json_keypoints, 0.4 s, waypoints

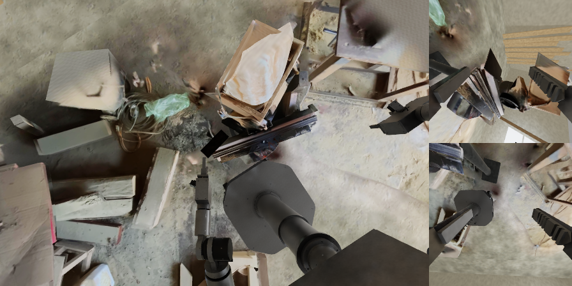R 299 -440 1235, 2 1 -100, 2 -100 -1, 78. L 499 168 1153, 74 -50 -45, 40 -20 89, 78. Camera 524 109 2029, 3 -2 -100, -54 -84 0
{"right": {"points": [296.5, -440.6, 1355.3, 298.0, -390.8, 1235.6, 300.0, -488.6, 1235.0]}, "left": {"points": [409.6, 228.2, 1206.1, 518.3, 158.4, 1196.2, 478.9, 177.6, 1109.0]}}

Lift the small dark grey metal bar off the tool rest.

{"right": {"points": [306.4, -436.7, 1354.9, 311.5, -386.0, 1237.1, 301.0, -476.6, 1233.0]}, "left": {"points": [409.2, 227.9, 1179.1, 514.1, 160.3, 1171.4, 491.7, 169.6, 1105.3]}}
